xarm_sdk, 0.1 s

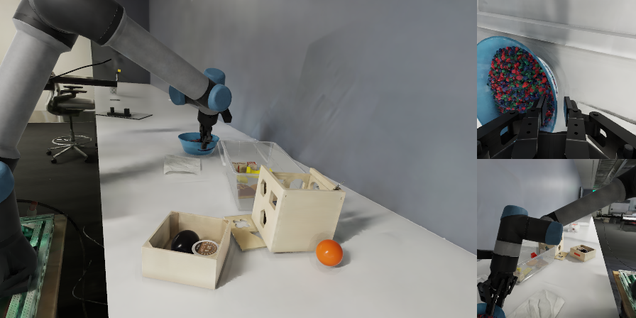R 590 396 64, 4 39 -92, -12 -91 -39, 24. Camera 208 -633 367, 45 84 -31, 89 -44 8
arm.set_servo_cartesian([590.2, 395.6, 63.7, -157.0, 0.5, -7.1])
arm.set_gripper_position(239)

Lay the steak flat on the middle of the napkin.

arm.set_servo_cartesian([590.9, 390.2, 76.2, -156.9, 0.3, -7.2])
arm.set_gripper_position(237)
